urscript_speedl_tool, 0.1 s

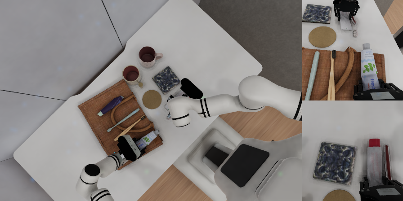R 123 892 54, 10 98 17, 76 4 -65, 41. L -50 865 -153, 43 89 16, 60 -15 -79, 45. Camera 916, 0 100 7, 100 0 0

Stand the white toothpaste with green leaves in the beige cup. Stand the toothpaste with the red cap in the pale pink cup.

speedl(in_tool([0.008, -0.019, -0.068, 0.31, -0.08, 0.47]), a=5) # right
rq_move(140) # right
speedl(in_tool([0.001, 0.003, -0.089, -0.07, -0.54, 0.55]), a=5) # left
rq_move(123) # left
